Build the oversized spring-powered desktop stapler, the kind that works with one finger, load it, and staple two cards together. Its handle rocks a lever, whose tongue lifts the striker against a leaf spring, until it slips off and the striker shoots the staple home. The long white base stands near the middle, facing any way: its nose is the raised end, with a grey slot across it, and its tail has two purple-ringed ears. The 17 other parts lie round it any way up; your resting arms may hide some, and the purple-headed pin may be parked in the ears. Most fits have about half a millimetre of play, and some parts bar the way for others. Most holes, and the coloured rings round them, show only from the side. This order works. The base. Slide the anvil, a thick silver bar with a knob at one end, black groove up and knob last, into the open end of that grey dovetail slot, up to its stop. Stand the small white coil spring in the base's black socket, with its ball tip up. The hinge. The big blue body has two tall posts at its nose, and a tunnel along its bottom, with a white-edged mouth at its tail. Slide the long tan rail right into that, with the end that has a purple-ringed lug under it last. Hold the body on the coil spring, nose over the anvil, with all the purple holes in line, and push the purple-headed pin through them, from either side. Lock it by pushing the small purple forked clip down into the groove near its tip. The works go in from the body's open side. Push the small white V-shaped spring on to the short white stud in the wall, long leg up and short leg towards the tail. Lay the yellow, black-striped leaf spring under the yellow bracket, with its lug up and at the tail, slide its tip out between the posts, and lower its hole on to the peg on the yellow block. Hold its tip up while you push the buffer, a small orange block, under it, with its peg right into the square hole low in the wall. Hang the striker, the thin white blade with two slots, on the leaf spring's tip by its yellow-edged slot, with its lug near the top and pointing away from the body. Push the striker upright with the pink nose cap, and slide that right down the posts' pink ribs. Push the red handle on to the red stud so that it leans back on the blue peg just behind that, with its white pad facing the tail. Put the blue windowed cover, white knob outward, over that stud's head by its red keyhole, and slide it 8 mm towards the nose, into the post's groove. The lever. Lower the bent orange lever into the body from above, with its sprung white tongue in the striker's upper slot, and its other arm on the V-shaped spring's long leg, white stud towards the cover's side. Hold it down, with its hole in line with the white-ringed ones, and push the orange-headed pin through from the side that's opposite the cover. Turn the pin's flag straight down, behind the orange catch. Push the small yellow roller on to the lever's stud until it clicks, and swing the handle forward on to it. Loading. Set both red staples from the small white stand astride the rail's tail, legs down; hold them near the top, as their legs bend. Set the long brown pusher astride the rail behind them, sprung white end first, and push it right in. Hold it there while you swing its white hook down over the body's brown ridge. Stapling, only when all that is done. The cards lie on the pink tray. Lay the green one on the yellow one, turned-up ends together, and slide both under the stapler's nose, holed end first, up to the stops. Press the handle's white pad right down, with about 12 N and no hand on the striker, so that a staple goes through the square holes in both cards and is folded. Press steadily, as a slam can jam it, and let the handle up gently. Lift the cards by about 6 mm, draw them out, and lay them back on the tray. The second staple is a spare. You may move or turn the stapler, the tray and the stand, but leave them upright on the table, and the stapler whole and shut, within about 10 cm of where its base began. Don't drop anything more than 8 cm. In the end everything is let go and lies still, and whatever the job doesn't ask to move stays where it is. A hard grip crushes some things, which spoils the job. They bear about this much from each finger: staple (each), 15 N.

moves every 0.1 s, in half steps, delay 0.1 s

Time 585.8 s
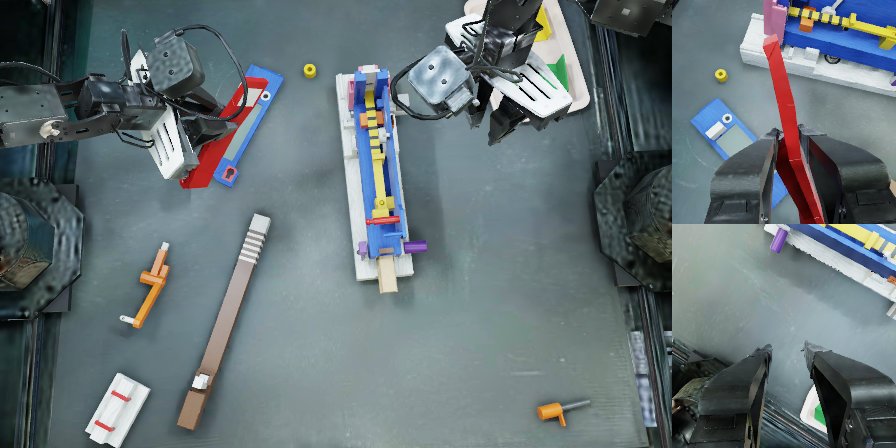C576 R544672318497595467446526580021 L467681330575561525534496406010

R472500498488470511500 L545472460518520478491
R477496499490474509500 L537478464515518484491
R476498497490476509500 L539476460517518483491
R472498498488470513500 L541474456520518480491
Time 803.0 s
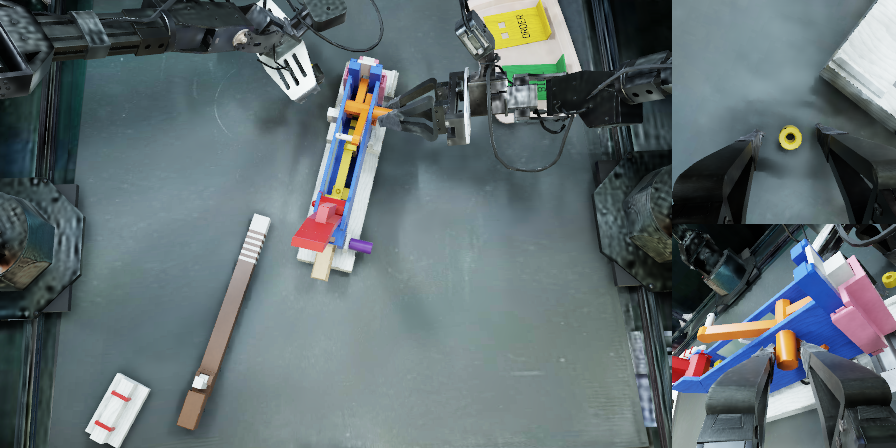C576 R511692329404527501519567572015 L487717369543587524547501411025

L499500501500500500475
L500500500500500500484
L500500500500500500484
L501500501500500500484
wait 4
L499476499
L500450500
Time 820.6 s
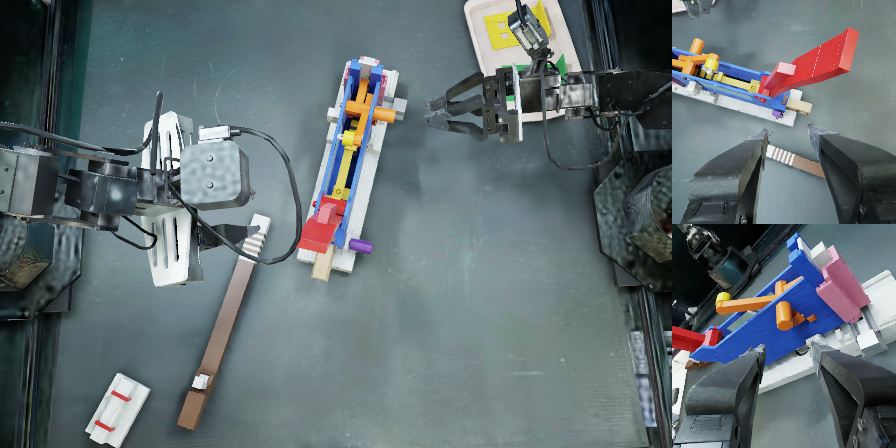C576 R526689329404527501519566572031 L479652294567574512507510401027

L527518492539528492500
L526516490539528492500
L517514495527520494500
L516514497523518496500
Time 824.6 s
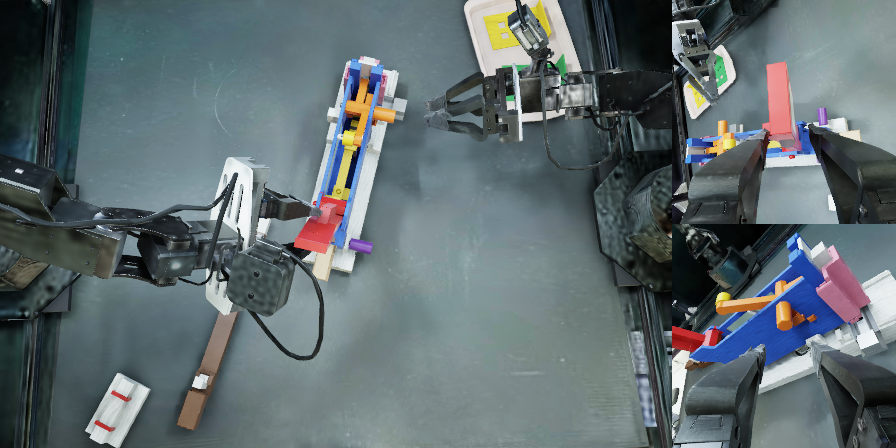C576 R526689329404527501519566572031 L495660292578560517480551416027

hold
hold
hold
hold
L500500500500500500473
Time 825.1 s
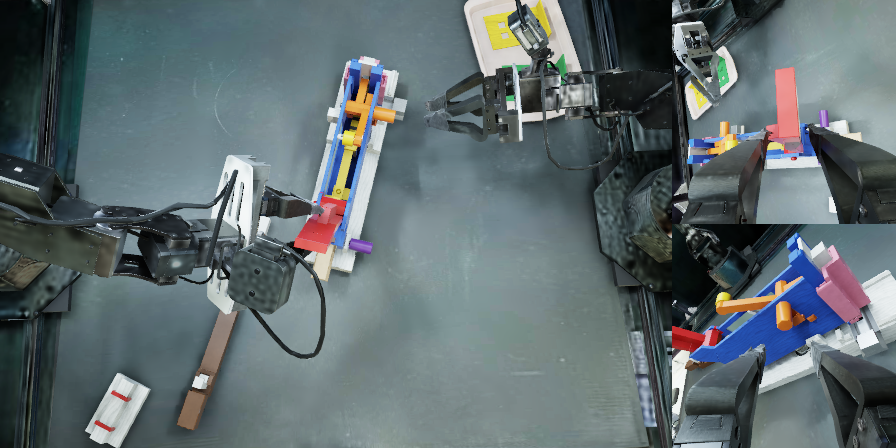C576 R526689329404527501519566572031 L495660292579559517480551416027

L500500500500500500473
L500500500500500500486
L497504500499500501490
L499502499500500500491
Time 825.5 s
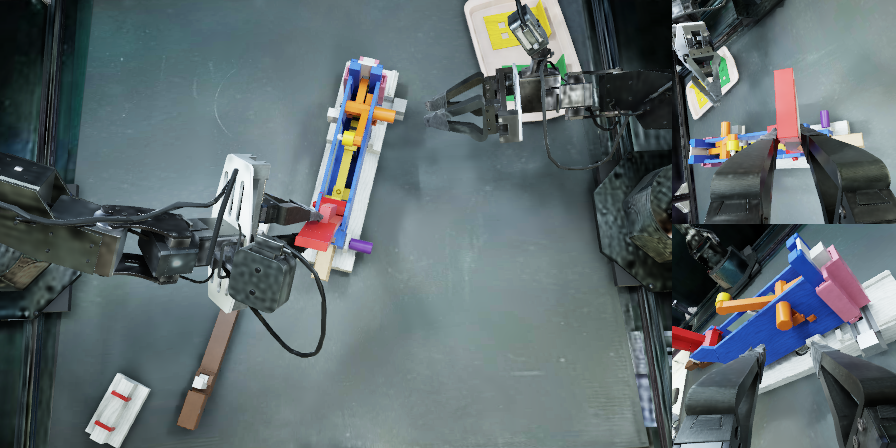C576 R526689329404527501519566572031 L495659293579559518481551416010

L499500499500500500491
hold
L497504500
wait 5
L501496507491500502491
L503492516484500503491
L506490524474498504491
L508488530470496505491
L510488532468496507491
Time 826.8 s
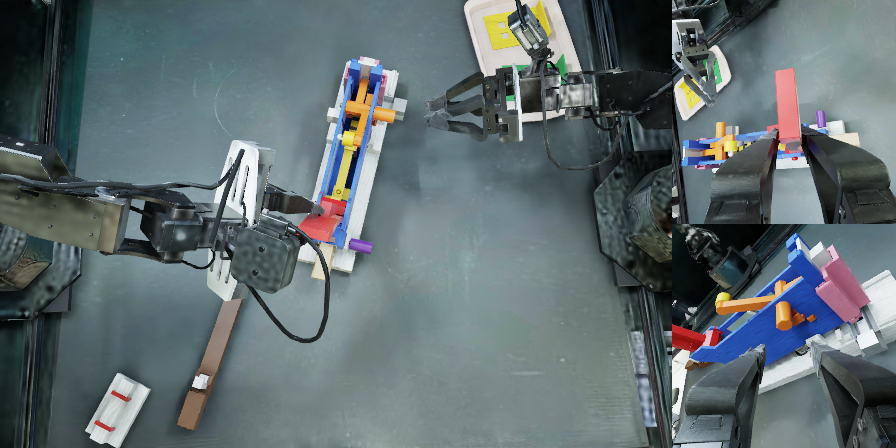C576 R526689329404527501519566572031 L496659296577563510478541412010

L508488533467496505491
L509492535466496507491
L511494533464498508491
L512494538460498509491
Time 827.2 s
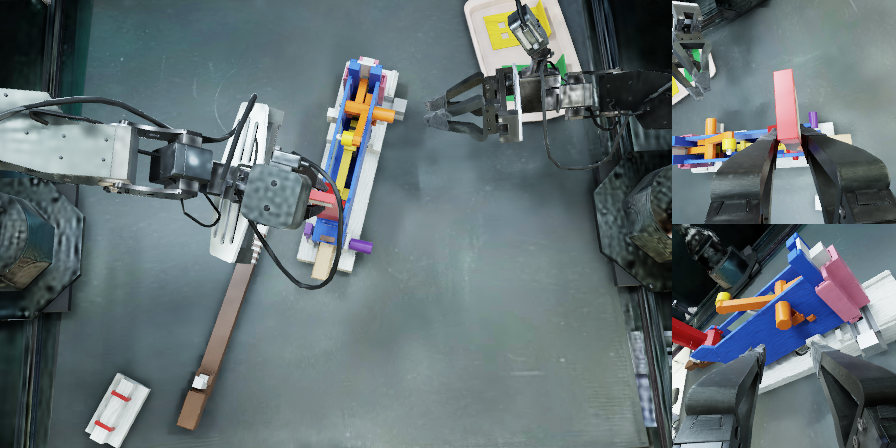C576 R526689329404527501519566572031 L497658302574567498477523405010

L515496541457498509491
L513500542455498510491
L513502542454498512491
L513506542454498512491
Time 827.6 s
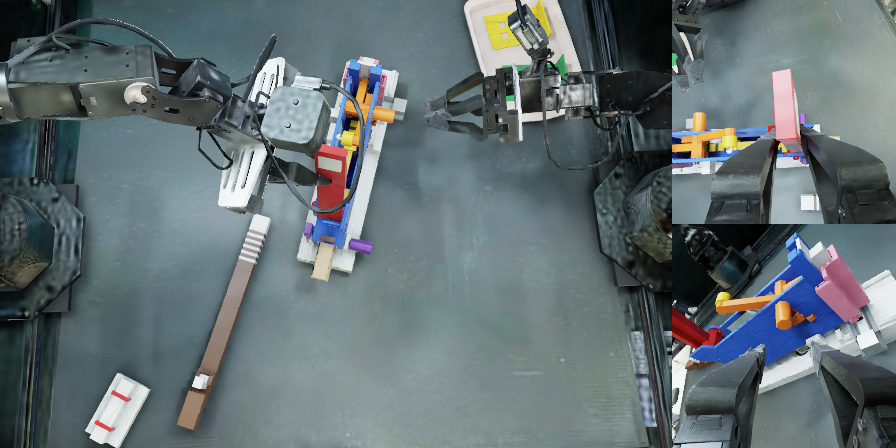C576 R526689329404527501519566572031 L499659309570569482478497403010

L513508539455500510491
L512512538455500510491
L512516538455500510491
L511518536454502509491
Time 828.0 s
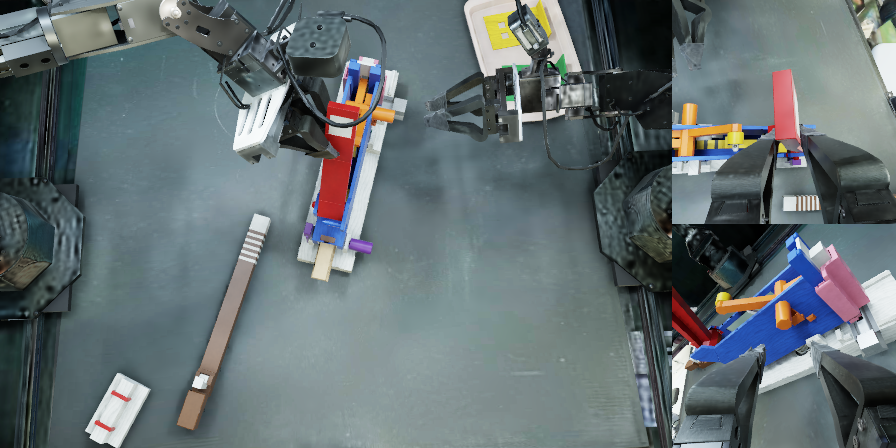C576 R526689329404527501519566572031 L501663316566566465481469407009

L511520533454504509491
L510522529458504508491
L509518522466504507491
L507514517473504506491
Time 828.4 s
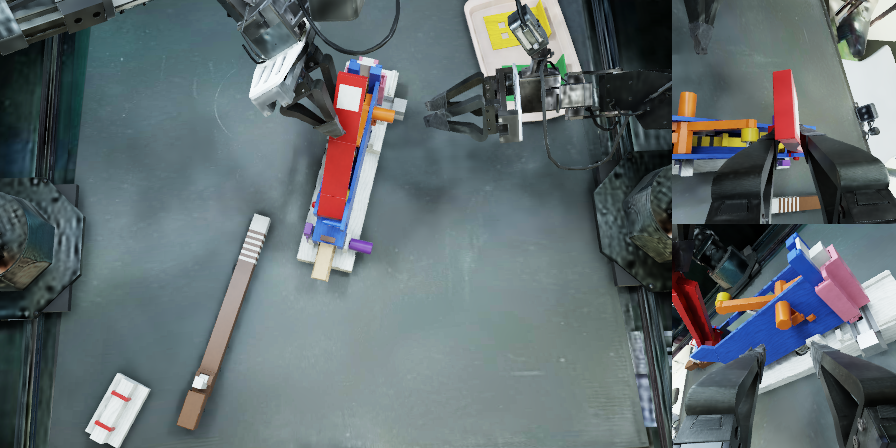C576 R526689329404527501519566572031 L502668322562559449484445418009

L506510513477504504491
L504510510481502503491
L504508507484502501491
L503502503492502500491
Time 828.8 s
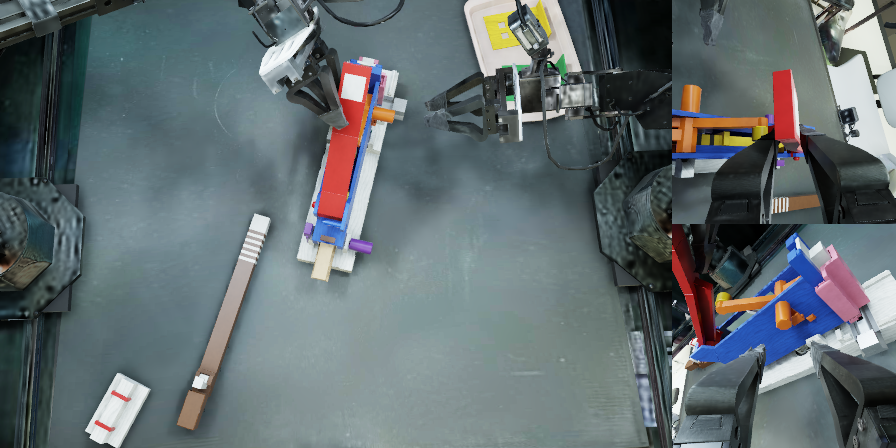C576 R526689329404527501519566572031 L502671325561554441486435426009

L503502503492504500491
L503504503489504502491
L504504504487504501491
L501504501492502500491
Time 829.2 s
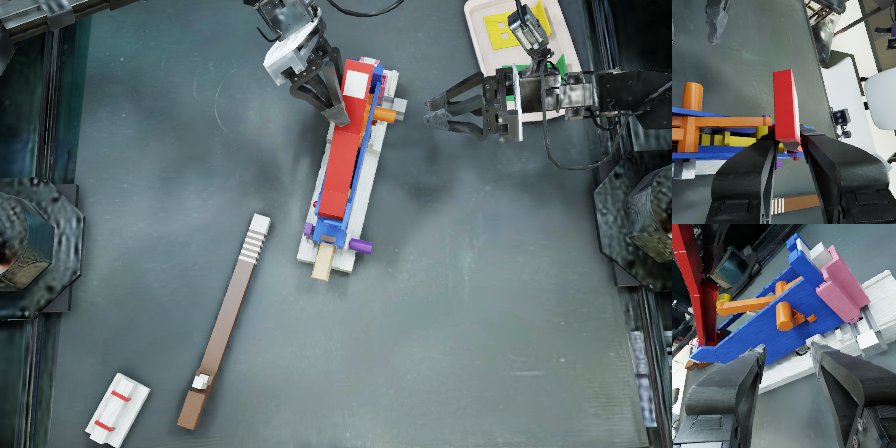C576 R526689329404527501519566572031 L503672326560551438486430430009

hold
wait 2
L499500496
L499500496
hold
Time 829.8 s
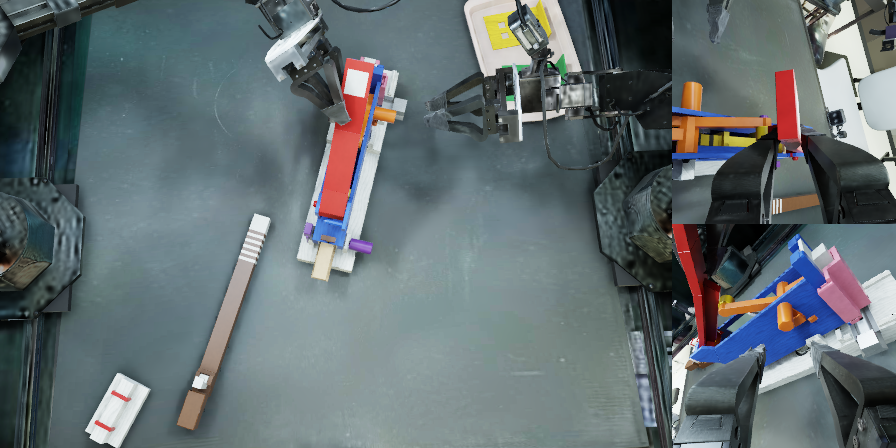C576 R526689329404527501519566572031 L503672326560549437486429431009

hold
hold
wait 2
L499502499500500500529
L500500500500500500530
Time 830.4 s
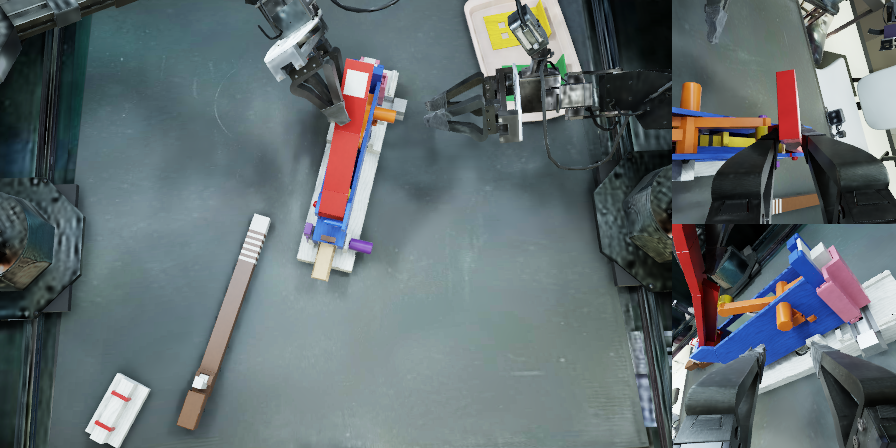C576 R526689329404527501519566572031 L503672325560549436485429431015

L500500500501500501523
L501496501
L491482516
L477472528
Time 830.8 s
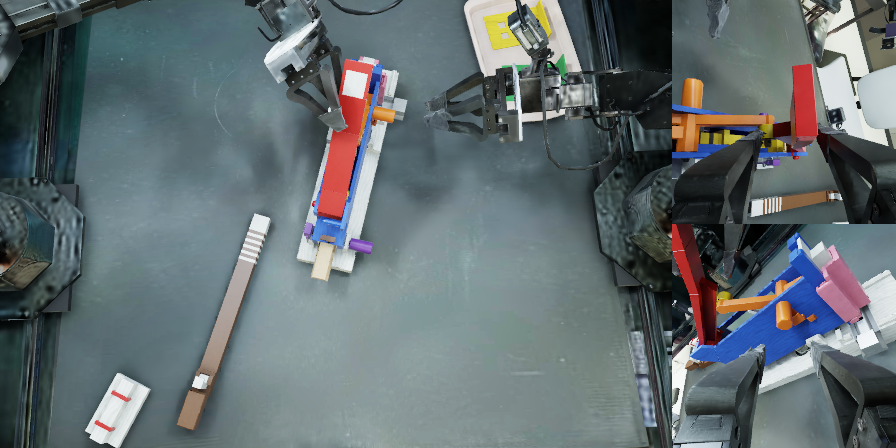C576 R526689329404527501519566572031 L502673325558550436486428432038

L468460539
L465452550
L465450545506504498500
L464452535511512501500
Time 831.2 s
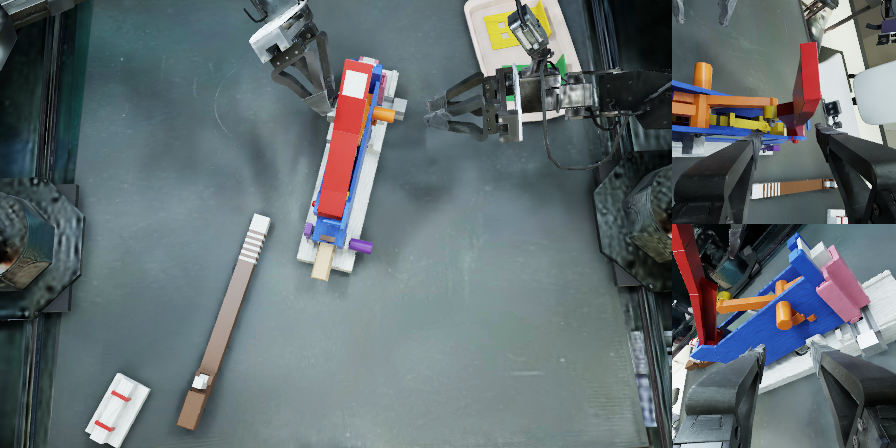C576 R526689329404527501519566572031 L497670331557550435487427433038

L458462510517524507500
L452476492521530511500
L450490474522534513500
L448496460522536513500
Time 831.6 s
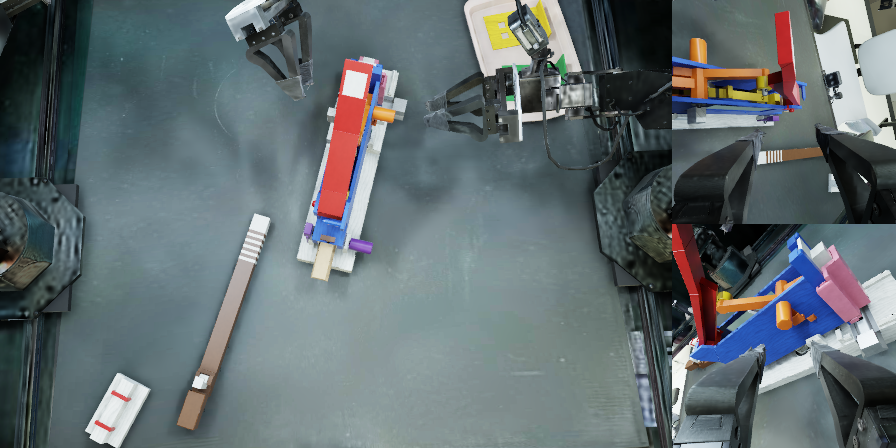C576 R526689329404527501519566572031 L489668332542559431481432429038

L449496446525540510500
L447496440528540507500
L444502437525540507500
L443510436525538507500
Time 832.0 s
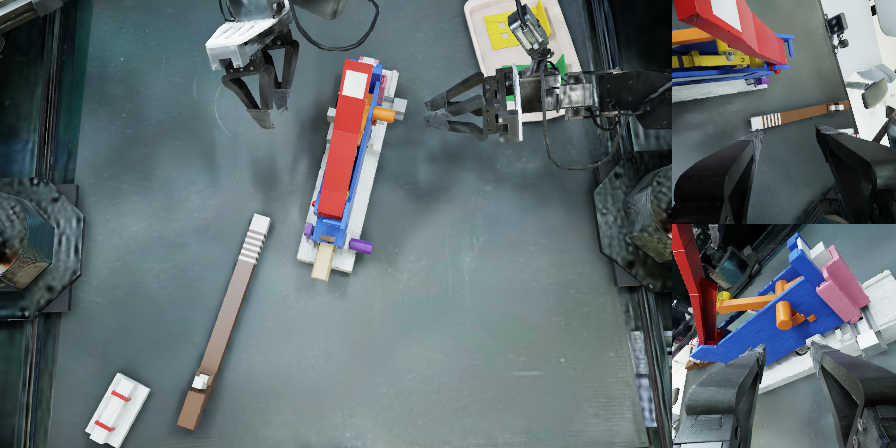C576 R526689329404527501519566572031 L481670322521571432468440427038

L460506458517524504500
L461504457518524502500
L457510452521528503500
L464506460517524501500
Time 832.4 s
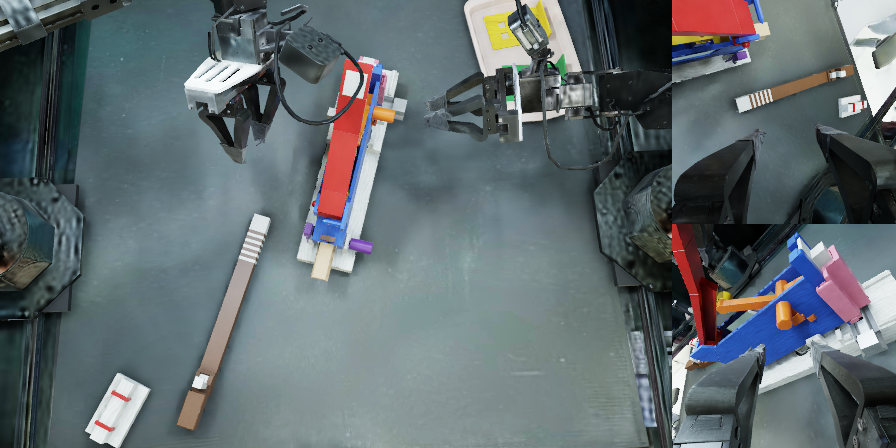C576 R526689329404527501519566572031 L474673314507578438458446427038

L465508451517528501500
L458514449520528501500
L465510461516522499500
L466510453516526499500
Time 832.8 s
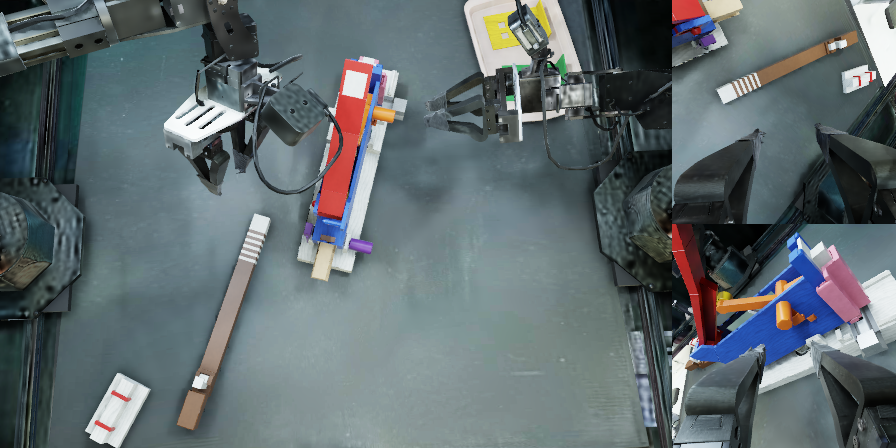C576 R526689329404527501519566572031 L469675305496584445447452430038

L459516451518530500500
L467512460517524498500
L466514453516526497500
L460518450519530497500
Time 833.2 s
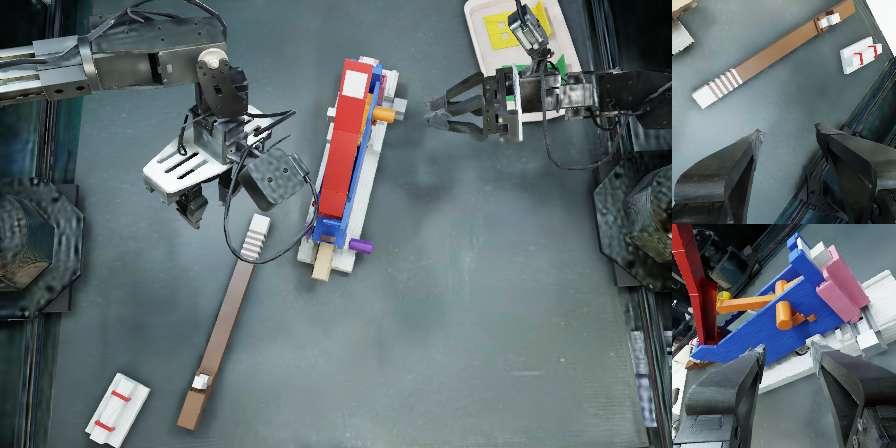C576 R526689329404527501519566572031 L464678297488588454437457435038

L468514461514524498500
L469516453516528497500
L463520453517530495500
L470514460514524495500
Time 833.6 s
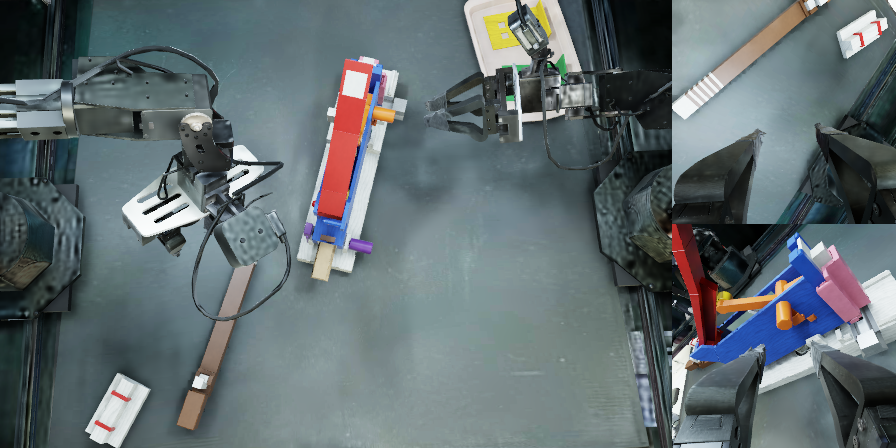C576 R526689329404527501519566572031 L458681289482592465426464443038

L467516454514526495500
L465522451517528495500
L473518460514524495500
L471518456514526495500
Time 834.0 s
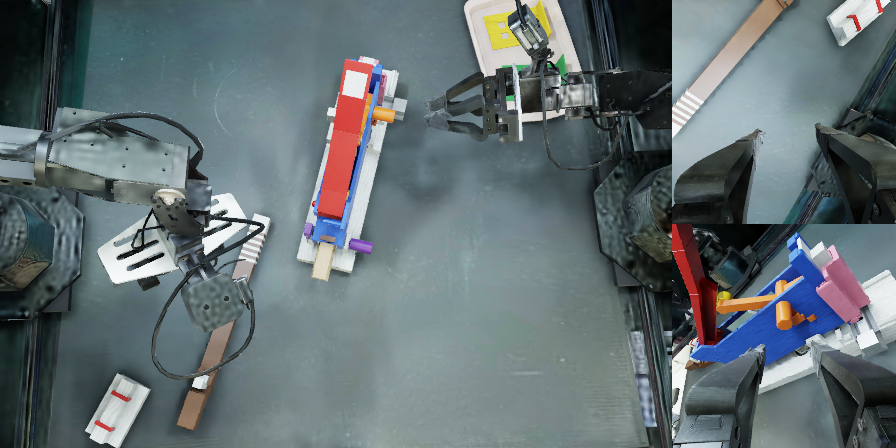C576 R526689329404527501519566572031 L453684279478595476416470455038

L467522454517528493500
L472518463513524494500
L470520457513528494500
L469522456516530491500
